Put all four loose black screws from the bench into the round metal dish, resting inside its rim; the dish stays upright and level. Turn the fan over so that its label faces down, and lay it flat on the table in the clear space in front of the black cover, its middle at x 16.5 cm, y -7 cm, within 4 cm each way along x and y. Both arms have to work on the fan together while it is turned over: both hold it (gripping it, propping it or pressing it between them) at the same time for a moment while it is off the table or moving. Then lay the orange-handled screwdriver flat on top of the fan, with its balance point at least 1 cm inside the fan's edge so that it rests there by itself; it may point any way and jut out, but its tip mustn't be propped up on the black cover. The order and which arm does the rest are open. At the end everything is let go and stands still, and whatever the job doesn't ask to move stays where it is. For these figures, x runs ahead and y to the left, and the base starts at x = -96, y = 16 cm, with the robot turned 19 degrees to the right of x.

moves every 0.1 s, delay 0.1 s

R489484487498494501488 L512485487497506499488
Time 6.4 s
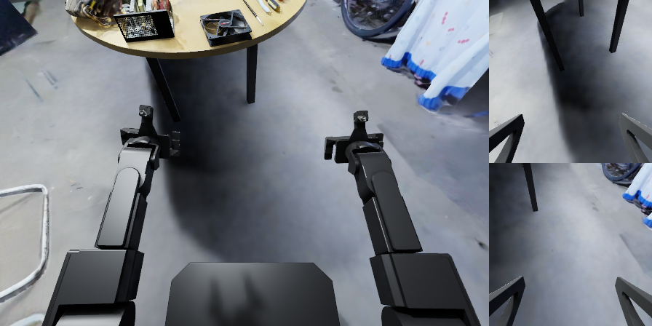C560 R574633348508556583599486500099e582607230 L435629348488553584598517504099e432606229

R478468474495489502488 L525471474494512497488
R476451469497487502481 L529455467497514498481
R476448470498487502488 L527453466497514499488
R474448471499487501481 L531455466496515498481
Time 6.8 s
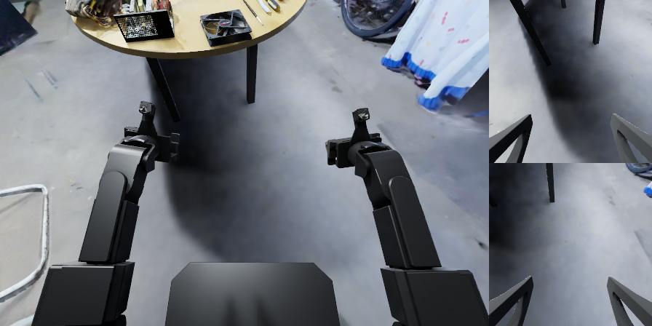C560 R566624338494564577599491514077e585606225 L444620339502561579599512488078e429606226

R472451468498486501488 L530455467497515499488
R472453468497486502482 L529456467497515498481
R474452469498486502488 L530457466496515498488
R473452468498486502481 L529458465496515499481
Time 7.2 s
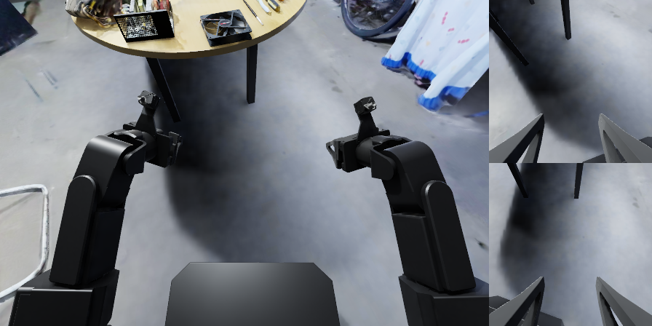C560 R554606324475569568593499536049e589605224 L458603324523569569594504465049e425604224

R473453468498486501488 L530456466497515498488
R472451470498486502482 L529455468497515498481
R473450472499486502488e523488529 L530452471498515498488e477487529
R473450471499486502481e549472542 L530452471499515498481e451471542
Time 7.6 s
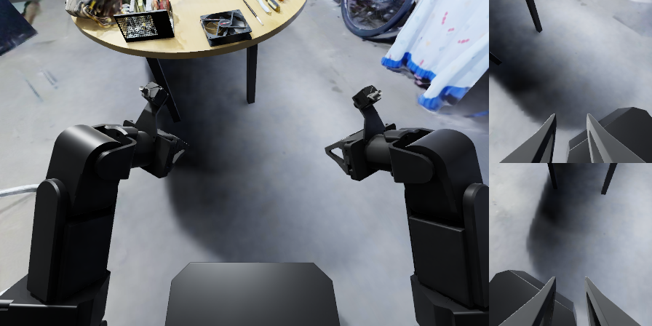C560 R542590311459573556585508552024e596600231 L470589311540573555585493448024e418600230

R474454467498485500488 L528455468499516501488
R473454466499484499482 L528457466498517502481
R471455464498483500489e547433577 L531456464498518499488e457438572
R484472477501488498500e527454549 L517473477501512501500
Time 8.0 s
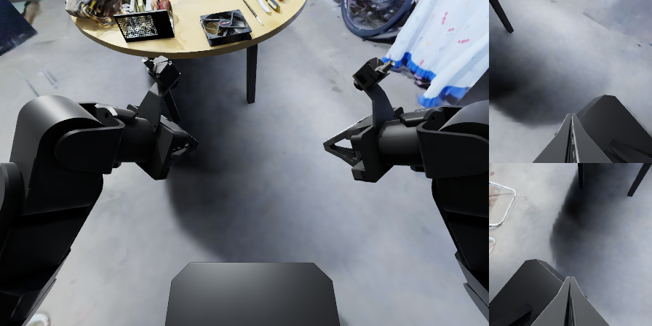C560 R533575300449574543576515564001e611588248 L481575300551575542575485436001e402588246

R496488490504494498500 L505489490503506503500
R499502494 L501501496
R500501497 L501500498
R499500498 L501500498
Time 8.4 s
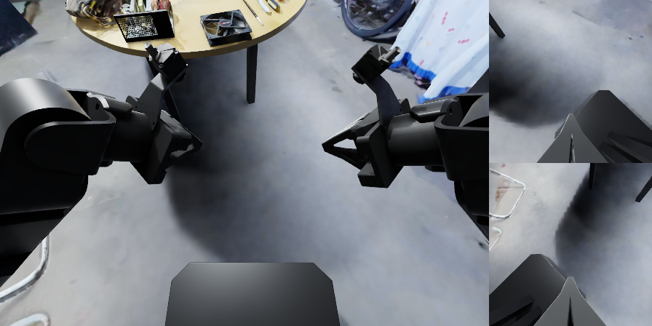C560 R531570297447575541571512569000e618578258 L483570297553575540571487430000e397578256

R500500498 L502500498
L501500498
hold
hold
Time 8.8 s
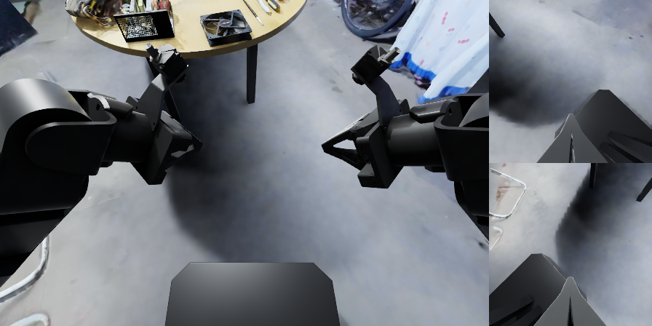C560 R530571296447575540571513570000e618578259 L483570296553575540570488430000e397578256

hold
B505499501
B509497503
B514496504
B518494505
B519494505
B520493506
B520493506
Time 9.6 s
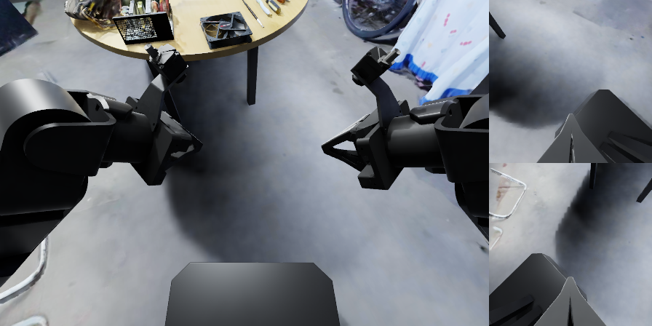C560 R532572298447575541571513569000e619580259 L485572299553575539570488429000e398580260

B520493507
B520493506
B520493506
B520493506
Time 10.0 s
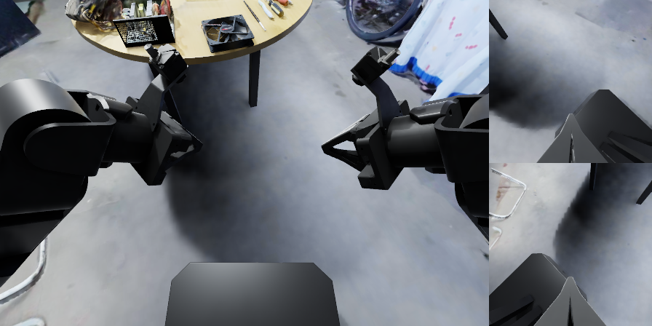C560 R531568297447575541572513569000e618576258 L484568298553575539569488429000e397576260

B520493506
B520493506
B519494506
B519494507
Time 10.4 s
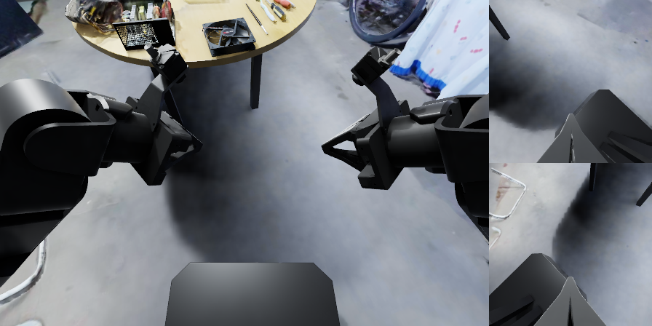C560 R530571298447575540571513570000e618579260 L483571299553575539570488430000e397579259

B519494506
B519493506
B520493506
B520493506
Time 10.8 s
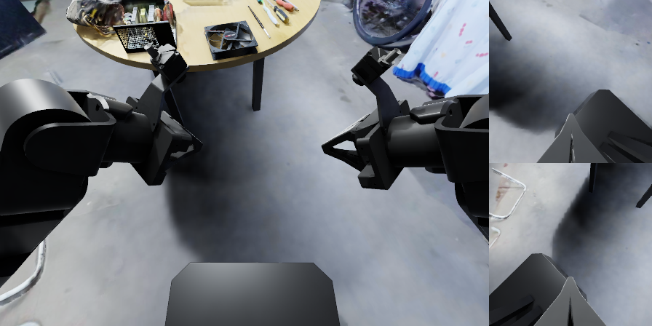C560 R530570295448575541572513569000e617577256 L483569296553575539569488429000e396577258

B520493506
B520493507
B520493507
B520493506
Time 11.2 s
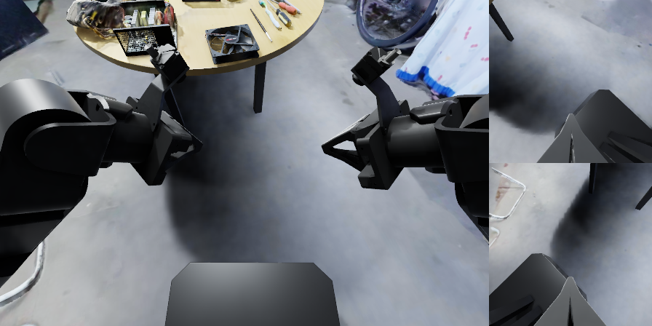C560 R528570297447575541571513569000e615578259 L481570298553575539570488429000e395578259

B520493506
B519493506
B519493506
B519493506
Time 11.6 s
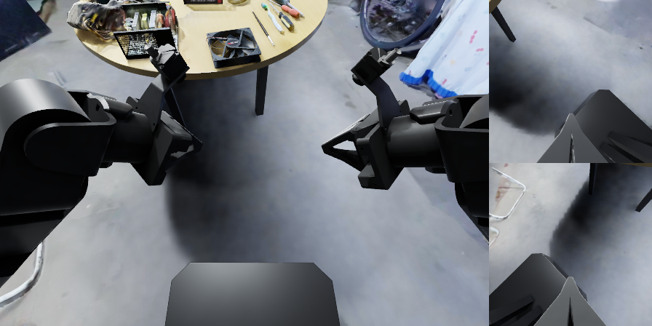C561 R533570296447575541571513569000e620578257 L486570297553575539570488429000e399578257

B519494506
B520494506
B520494506
B520493506
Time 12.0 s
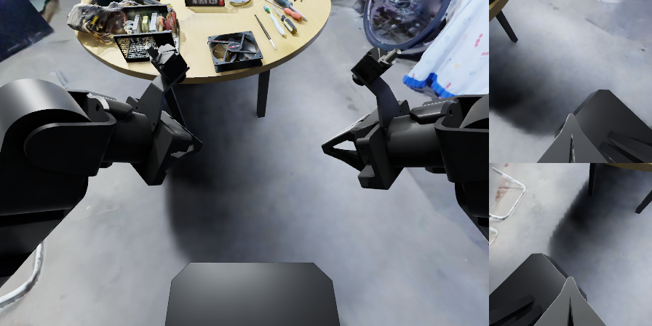C560 R531569300447575540570513570000e618577262 L483569300553575540570488430000e397577260

B520493507
B520493506
B519493506
B519493506
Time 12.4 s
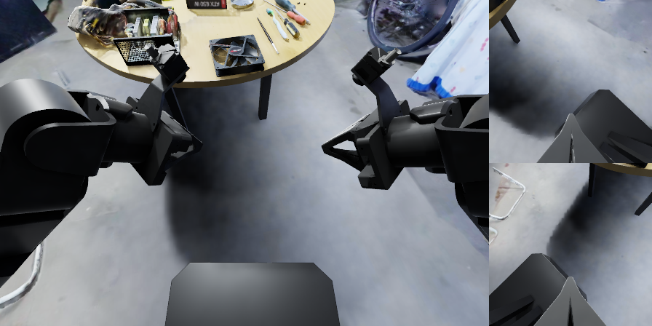C560 R529566299448575542573513567000e615574258 L482566300554575538568488428000e395574263

B519493506
B519493507
B520493506
B520493506
